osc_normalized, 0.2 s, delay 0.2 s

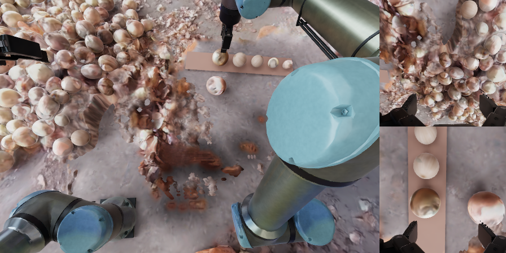R 651 -136 180, 1 0 -100, -99 12 -1, 86. L 374 375 428, 51 0 -86, -4 100 -2, 88. Camera 92 25 735, 34 -2 -94, -4 -100 0

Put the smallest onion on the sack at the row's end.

[-0.029, 0.047, -0.070, -0.064, -0.051, -0.027, -0.97, 0.000, 0.000, 0.000, 0.000, 0.000, 0.000, -1.00]
